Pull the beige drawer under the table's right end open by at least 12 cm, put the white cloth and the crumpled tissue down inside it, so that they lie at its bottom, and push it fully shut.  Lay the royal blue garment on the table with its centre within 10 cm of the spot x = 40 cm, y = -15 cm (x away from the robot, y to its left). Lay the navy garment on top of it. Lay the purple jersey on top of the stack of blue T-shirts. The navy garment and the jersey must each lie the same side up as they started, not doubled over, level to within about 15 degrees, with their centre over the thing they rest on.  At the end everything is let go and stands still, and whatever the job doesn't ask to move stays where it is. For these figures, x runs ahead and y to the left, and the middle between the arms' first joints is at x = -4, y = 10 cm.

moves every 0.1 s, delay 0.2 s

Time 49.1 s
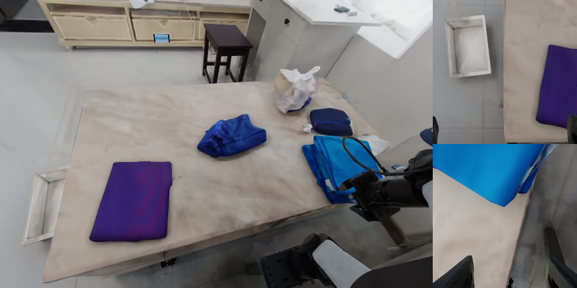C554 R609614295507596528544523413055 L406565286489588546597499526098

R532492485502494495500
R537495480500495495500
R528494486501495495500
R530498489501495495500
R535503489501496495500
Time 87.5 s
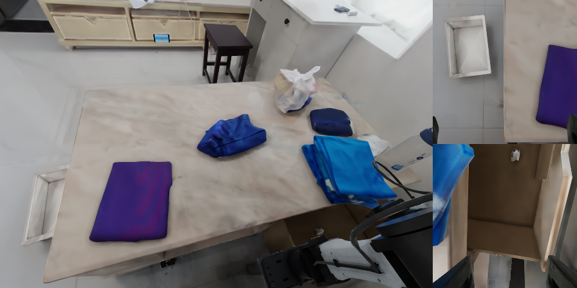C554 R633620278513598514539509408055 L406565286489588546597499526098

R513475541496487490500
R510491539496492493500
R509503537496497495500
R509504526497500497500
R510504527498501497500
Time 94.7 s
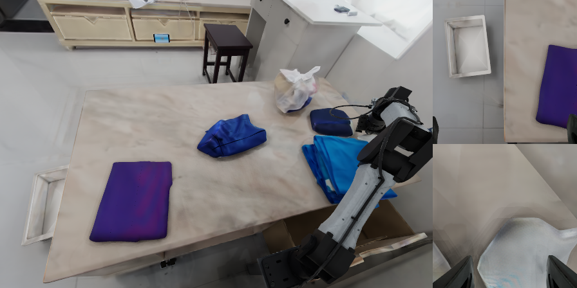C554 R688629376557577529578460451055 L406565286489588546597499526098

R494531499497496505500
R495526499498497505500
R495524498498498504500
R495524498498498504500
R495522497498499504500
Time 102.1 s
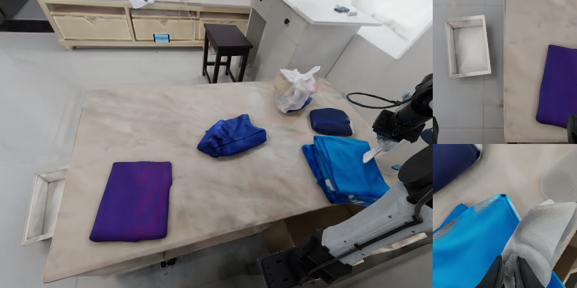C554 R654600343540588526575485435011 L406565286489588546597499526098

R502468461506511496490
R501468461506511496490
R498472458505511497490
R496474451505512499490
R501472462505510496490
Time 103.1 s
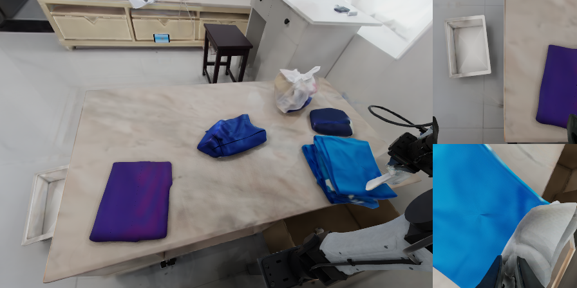C554 R643598313528594521560500420011 L406565286489588546597499526098

R496486460504510498490
R493489453503512499490
R497486464503509497490
R496489466503508497490
R494495462502509498490
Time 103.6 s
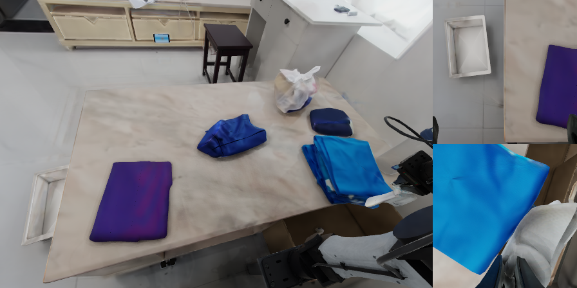C554 R638598300522595520550507414011 L406565286489588546597499526098

R491499456501510500490
R495495466501507497490
R498502471501506497490
R497511471501506498490
R496518467500508499490
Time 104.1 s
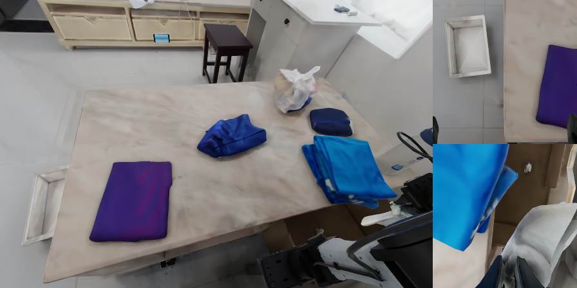C554 R633601287515597520537514408011 L406565286489588546597499526098

R501507477500505495490
R506511487500502492490
R510518493499501490490
R508528492498501492490
R508519491498502493490
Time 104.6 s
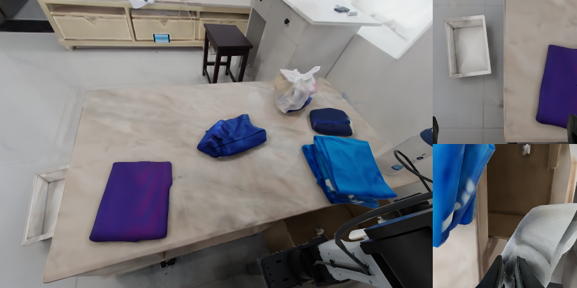C554 R629613279508597522528519406011 L406565286489588546597499526098

R509521493498502494490
R512526495498503493490
R511533495497503495490
R509523495497503495490
R510523495497504495490
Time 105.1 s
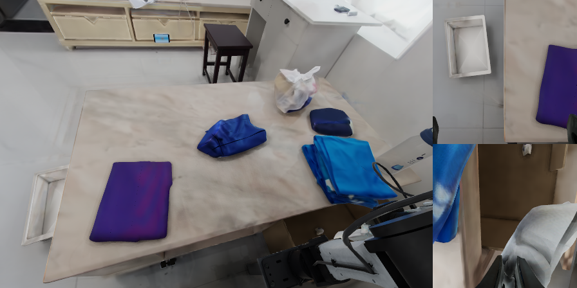C554 R629625280509597523528520406011 L406565286489588546597499526098

R513526497498503494490
R512533498497503495490
R509524497497503496490
R510523497498503495490
R515526498499503493490
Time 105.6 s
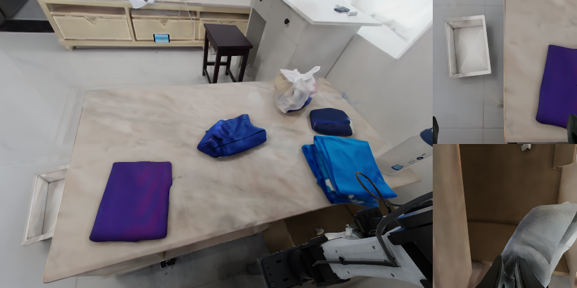C554 R628643281507597523525520405011 L406565286489588546597499526098

R513533499499502495490
R510524497498502496490
R511523498498502495490
R516526500499501493490
R515533500499501494490
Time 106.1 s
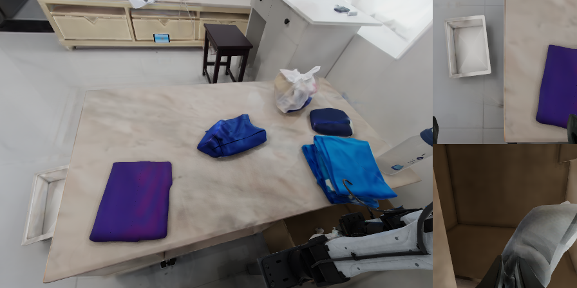C554 R628657282506597524523522405011 L406565286489588546597499526098

R512524498498501496490
R513524498499501495490
R518527501500501493490
R516534500499502494490
R513524499498502496490
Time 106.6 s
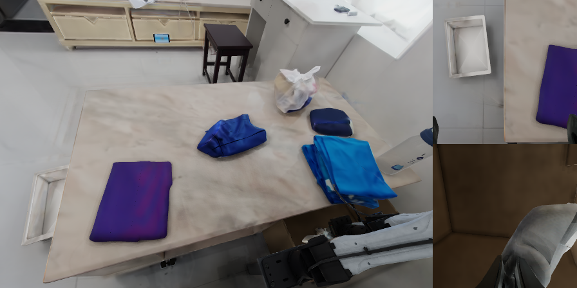C554 R629670283506597525523523406011 L406565286489588546597499526098

R518523500499502494490
R527526503501502490490
R528533504501502490490
R523524501500502492490
R525524502500502492490
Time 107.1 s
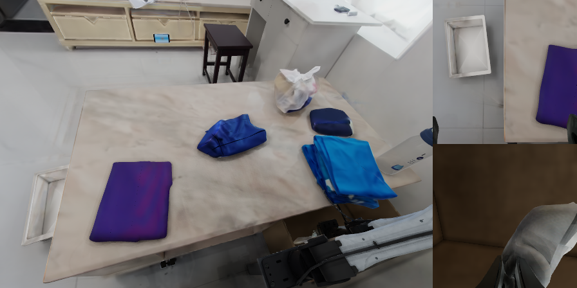C554 R628687284506596528523526406011 L406565286489588546597499526098

R529528504501502490490
R529535505502502490490
R524525502501502492490
R525524505502502491490
R530526508505503489490
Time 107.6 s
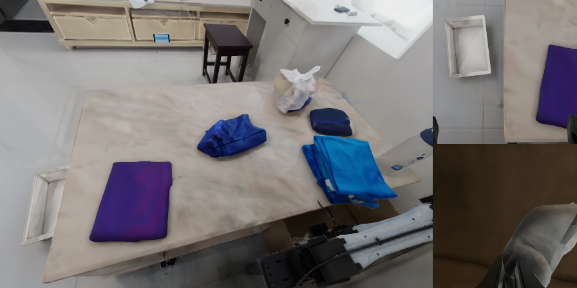C554 R628703285507595531522528407011 L406565286489588546597499526098

R530532510506503490490
R525524507504503492490
R526519507504503492490
R529515508505503491490
R529514508505503491490
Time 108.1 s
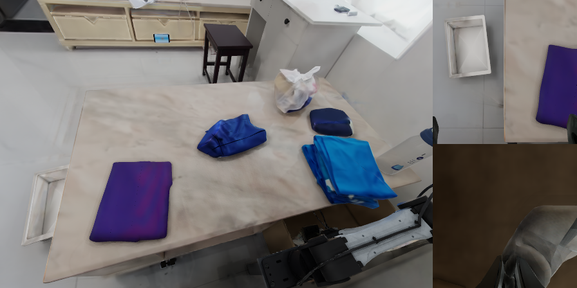C554 R630715288510592537522534409011 L406565286489588546597499526098

R527511507504503492490
R528507505503503491490
R529504504502503491490
R528503504502503491490
R528503503501503491490
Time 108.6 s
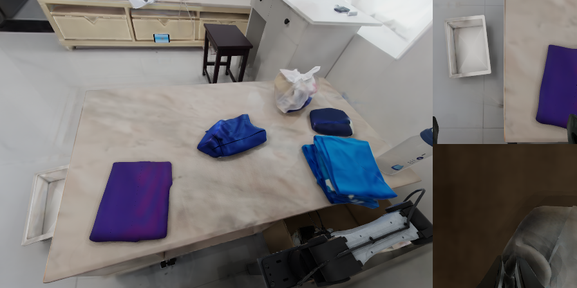C554 R631723291512589543521540411011 L406565286489588546597499526098

R528503503501503491490
R528503503501503492490
R528501503501503492490
R528498502500502491535
R528496501499502491535
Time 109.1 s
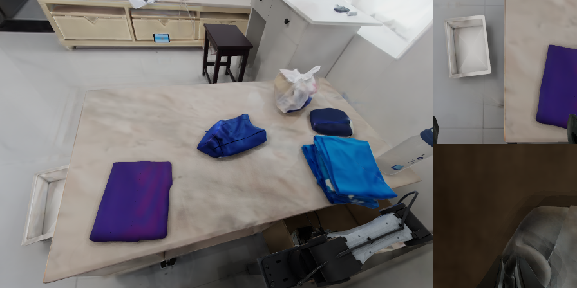C554 R631727293513588546520543412011 L406565286489588546597499526098

R528495500499502491522
R528495500499502491500
R528495500499502491500
R523495499498502493500
R517496499498501495500
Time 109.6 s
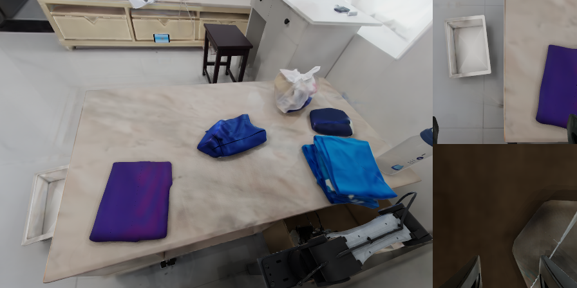C554 R632728293514587548521544413044 L406565286489588546597499526098

R515496499498501496500
R514495500499501496500
R511495501500501497500
R508496501
R503498500
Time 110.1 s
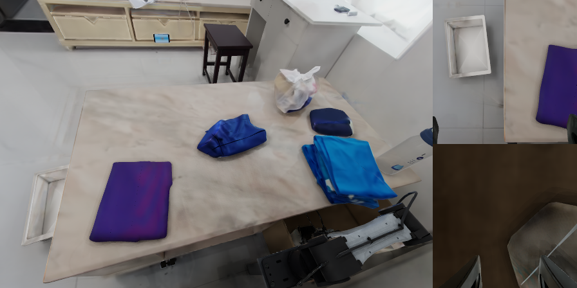C554 R635728293518587546521542412044 L406565286489588546597499526098

hold
hold
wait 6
R497477492494499501500
R494455484488498503500
R494439480485497503494
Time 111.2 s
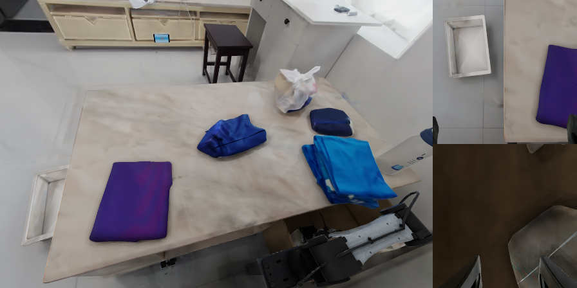C554 R637726293520587545521541412044 L406565286489588546597499526098

R497436480485496501494
R493438481487496501477
R490438483489496502480
R492438485491497502472
R495437487492497501480
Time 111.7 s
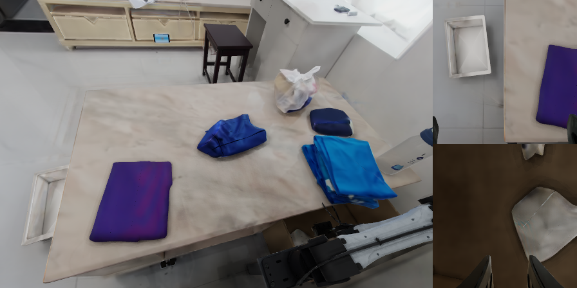C554 R636699287514594532522529407024 L406565286489588546597499526098

R499437485491497500500
R500438483489497501500
R505443474486498501500
R511447466484498500500
R519467460484497499500
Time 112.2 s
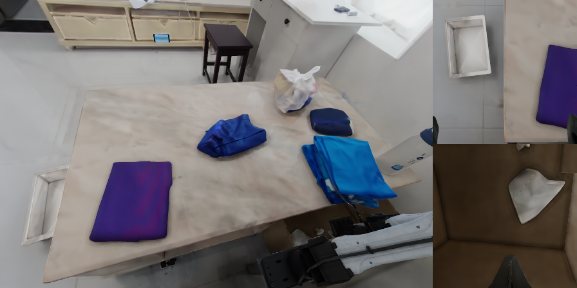C554 R632670282507597522522520404000 L406565286489588546597499526098

R521485457484497498500
R516498454483496501500
R507502465486496502500
R507505464486495503500
R505509461485496505500
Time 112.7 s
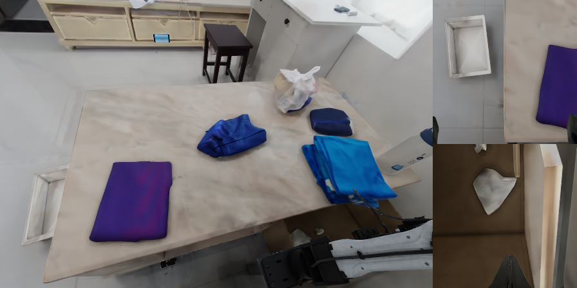C554 R638657266509600505520503402000 L406565286489588546597499526098

R507511454483497506500
R504510466487497506500
R501521476491496505500
R499532484494496505500
R495542490496497506500
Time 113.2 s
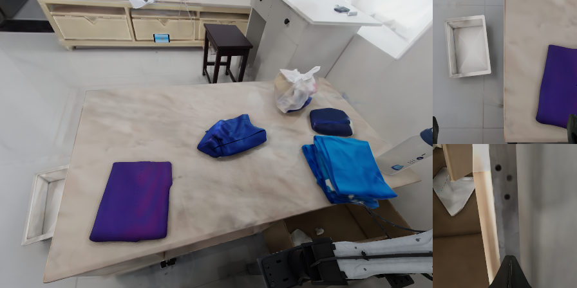C554 R642659252508599490521488403000 L406565286489588546597499526098

R491545495498497507500
R488541505503498507500
R484537512507498508500
R483528525514498509500
R481521536520498510500
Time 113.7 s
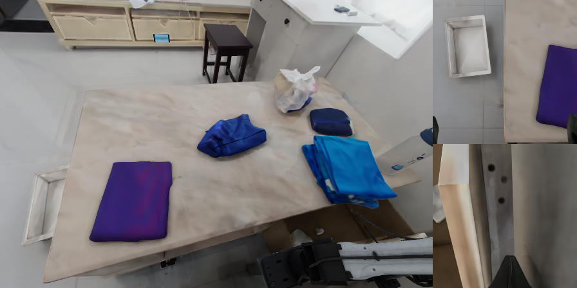C554 R643671250507599487522486404000 L406565286489588546597499526098

R483514543524499509500
R482512548528499510500
R479511556532499511500
R477509559534498513500
R476507561535498513500
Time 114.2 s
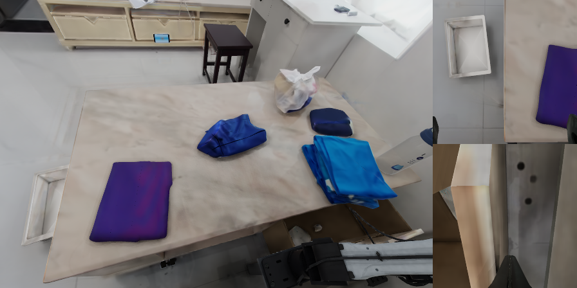C554 R641677258502600506523506403000 L406565286489588546597499526098

R476505561534498513500
R475504561534498513500
R475502562535498513500
R475501561535499513500
R474499559534499513500
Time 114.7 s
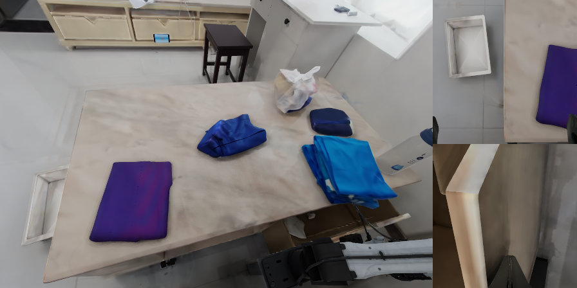C554 R637679275493592540523540411000 L406565286489588546597499526098

R478498545526499511500
R480497539520500509500
R483498534514500508500
R481500531511500508500
R479501524509500510500
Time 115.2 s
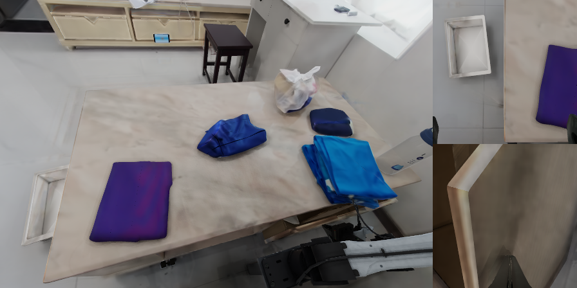C554 R633679290487576563521564426000 L406565286489588546597499526098

R478501521508500510500
R479502519506500509500
R479503517505500508500
R478503517505500509500
R478503516505500509500
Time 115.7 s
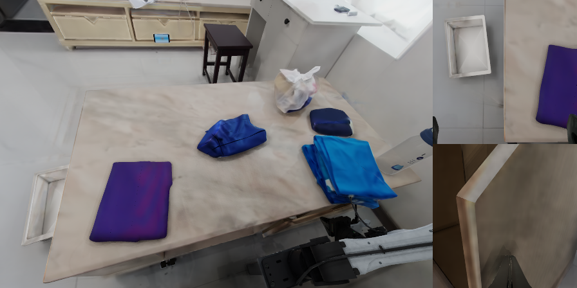C554 R633679297487572568521569430000 L406565286489588546597499526098

R479503516505499509500
R478503516505499509500
R479503513505499509500
R480503510505499509500
R481503507504499508500
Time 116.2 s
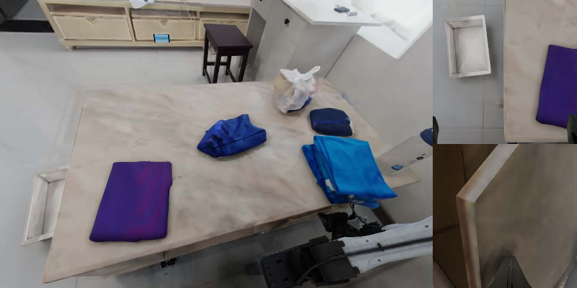C554 R632679301487571569520570431000 L406565286489588546597499526098

R482504506504499507500
R482504506503498507500
R482504506503498507500
R484503505503498506500
R488502504502499505500
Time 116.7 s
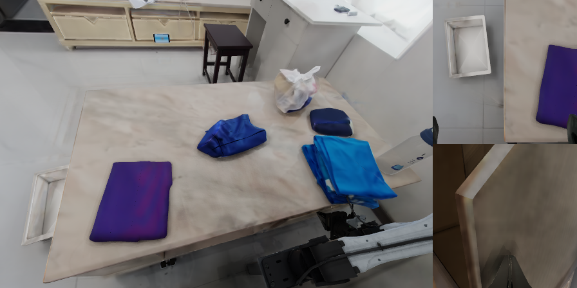C554 R631679302486570570518571432000 L406565286489588546597499526098

R490500504502499504500
R492499504502499503500
R492499504503499503500
R492499504503499503500
R492499504503498503500
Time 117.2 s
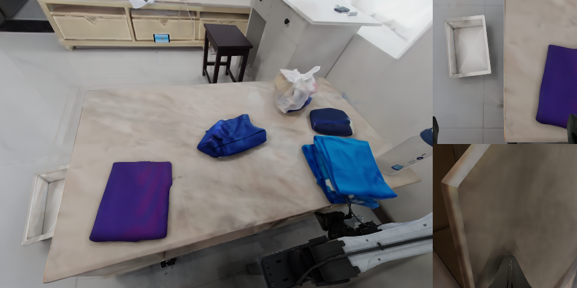C554 R629680302485570570516572432000 L406565286489588546597499526098

R493498504502498502500
R494498505503499502500
R494498505503499502500
R494498505502499502500
R493498504502498502500
R493498504502498502500
R494498505503498501500
R494498505503498501500
R494498505502498502500
R496493490498498501500
R500489476493499499500
R507484464489498495500
R520486468489499489500
R527481461483497484500
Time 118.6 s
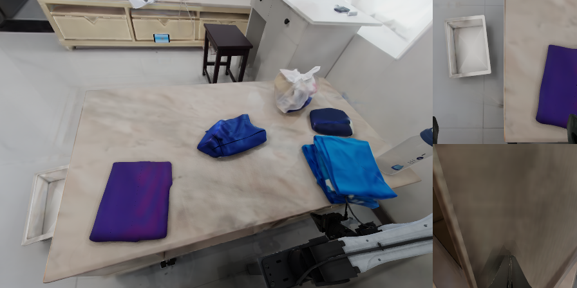C554 R624678300477569568510572431000 L406565286489588546597499526098

R521476454476497485500
R520467452471496484500
R521464455469496483500
R518462458467496484500
R515462459466496485500
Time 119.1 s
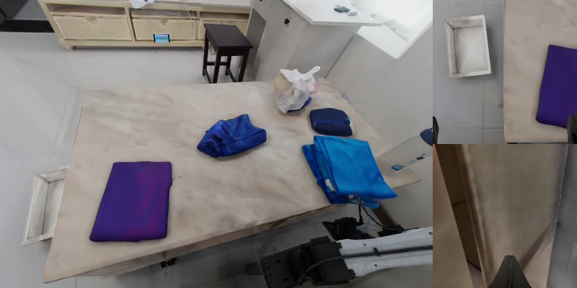C554 R627667289482582555517558420000 L406565286489588546597499526098

R514459462466497486514
R517457463467498485506
R525445468474496482512
R530434473481494479509
R531426479486491478522
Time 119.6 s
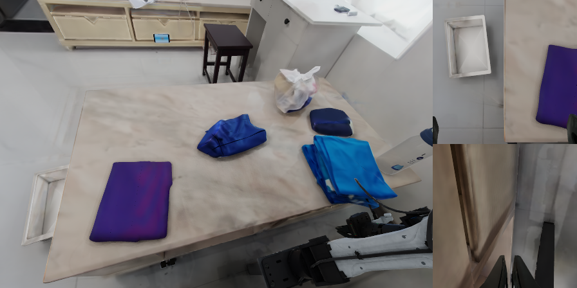C554 R625650280486596525529528408008 L406565286489588546597499526098

R530424483489489477516
R528425493490486477527
R525426501490485477520
R522439514493484476512
R520451522495484475500
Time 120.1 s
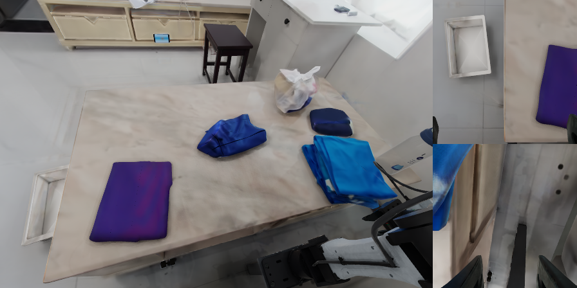C554 R630622280500599516544514412045 L406565286489588546597499526098

R516467526497486478500
R515476527498488479500
R517480524499491480500
R516482525499493481500
R516485526499494481500
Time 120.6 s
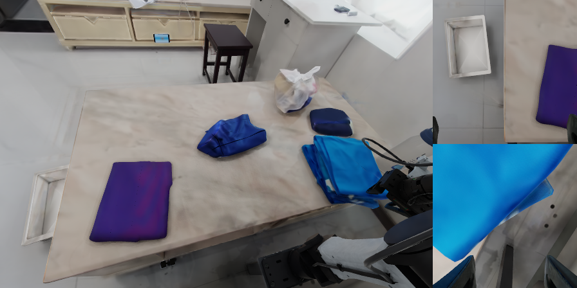C554 R632611294514597520566506425052 L406565286489588546597499526098

R516488529500494481500
R516491515498498485500
R515494515498499487500
R517495520498498485500
R516495528499496484500
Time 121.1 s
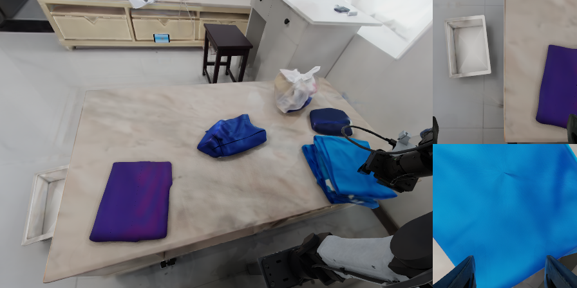C554 R632609312525592530579499439052 L406565286489588546597499526098

R516494515498499486500
R517493516499499486500
R519491523500497484500
R518493530500495483500
R519491519499498485500
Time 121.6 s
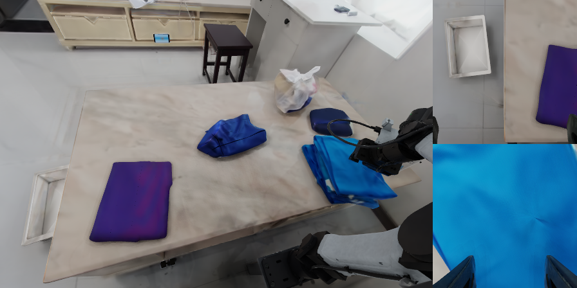C554 R632610326530588538585493448052 L406565286489588546597499526098

R521488520500498484500
R523484527502497482500
R522484536503494481500
R521484524501497484500
R521484524501498484500
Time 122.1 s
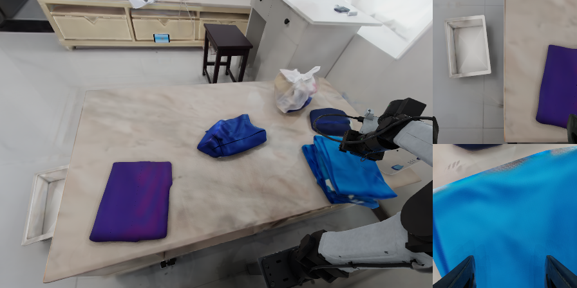C554 R632613340533583545590486459052 L406565286489588546597499526098

R523482530502498483500
R523483537503497482500
R522484526502499485500
R522484525502499485500
R523482531503498484500
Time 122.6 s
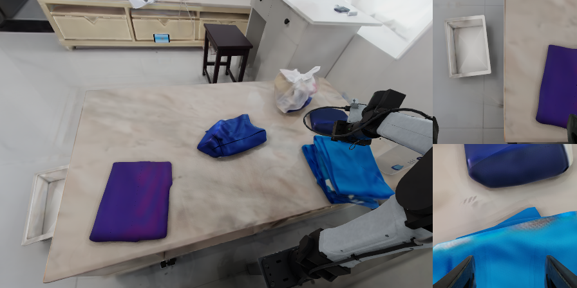C554 R632614355534578552593479470052 L406565286489588546597499526098

R523482539504497483500
R522484527502499485500
R522484527502500485500
R524481532503499484500
R524481540504498483500
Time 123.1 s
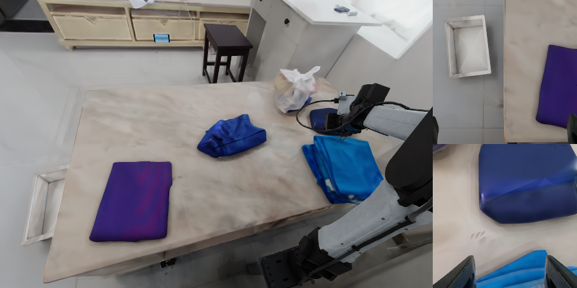C554 R632615369534573559594472480052 L406565286489588546597499526098

R523483528503499485500
R522487527503499485500
R523488532504498484500
R522490536504497484500
R520490524502499486500
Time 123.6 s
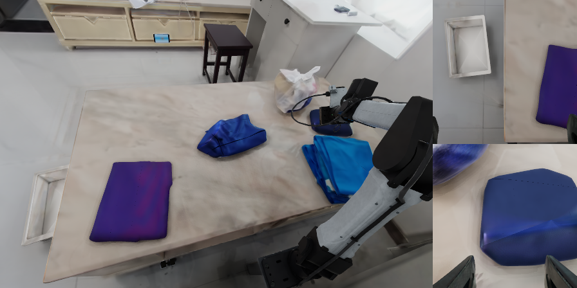C554 R633616382535568565593465487052 L406565286489588546597499526098

R521494514500501489500
R522495511500503491500
R522497510500504492500
R520498508500504493500
R520495507500504493500
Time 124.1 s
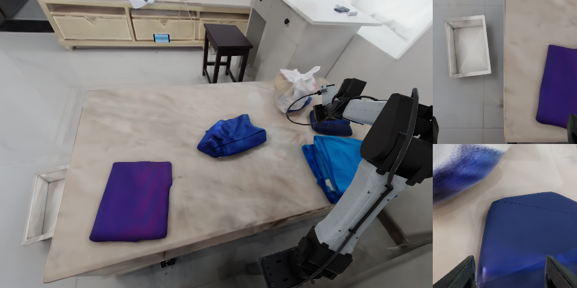C554 R633620392534565568591458495052 L406565286489588546597499526098

R520491507501504493500
R521489506501505493500
R520490505501505493500
R520491504501505493500
R520493504500505493500
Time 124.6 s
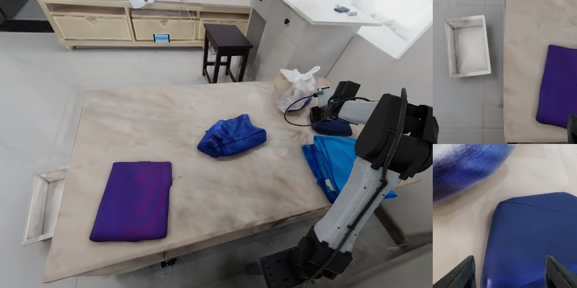C554 R633626395533567567591458498052 L406565286489588546597499526098

R521490503501505493500
R521487502501505493500
R521484501502506493500
R521483501502506493500
R521484501502506493500
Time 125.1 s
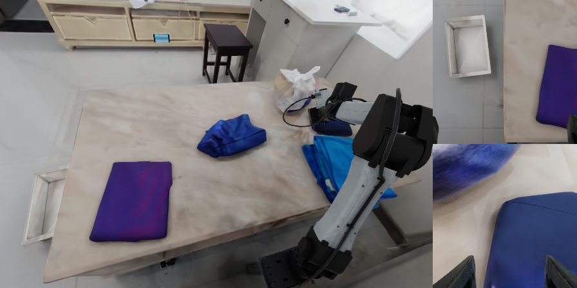C554 R633628396532568566590457500052 L406565286489588546597499526098

R521484501502506493500
R519486499501506494500
R515491498500505495500
R510495498500503497500
R507498497
R505499498
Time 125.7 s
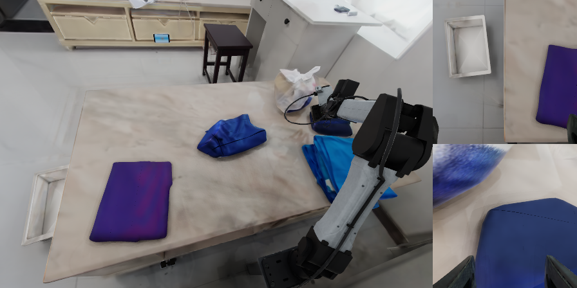C554 R636625397537565566588453497052 L406565286489588546597499526098

R504499498
R502499499
hold
hold
hold
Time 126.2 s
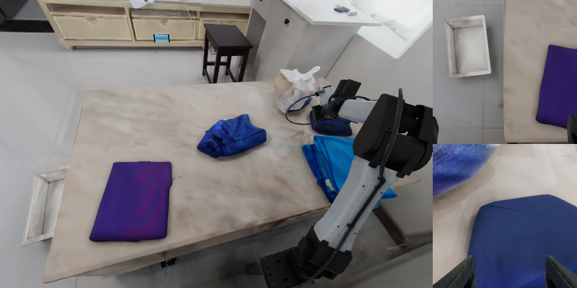C554 R638624396539565566588452496052 L406565286489588546597499526098

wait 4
R499506501499500500500
R498513501498500501500
R498520501497500501500
R497527501496500502500
R496529501495500502500
R495527502496500502500
R496522503497500501500
R496520502497500501500
R496518501497500501500
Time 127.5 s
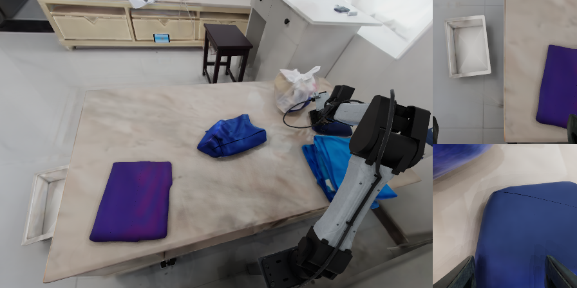C554 R637632396537569563589454498052 L406565286489588546597499526098

R497516501
R497512501
R497509502
R497507502
R494508501499500501478
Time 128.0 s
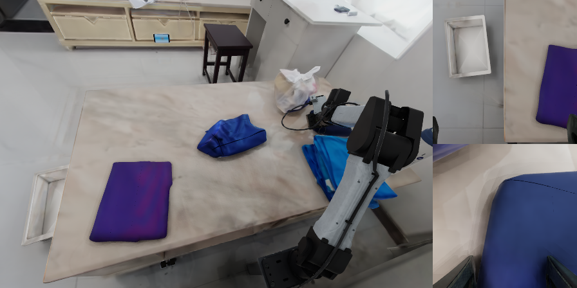C554 R637637396537571561589455499052 L406565286489588546597499526098

R492509501499500501478
R491510501499500501489
R489512501499500501477
R487513500498500501477
R486515499498501501490
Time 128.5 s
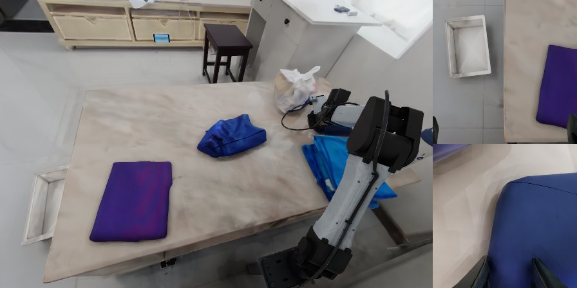C554 R637637396537570561589455499025 L406565286489588546597499526098

R489515498498501501489
R489516497498501502489
R489517496497500502490
R490517495497500502491
R490517495497500502491
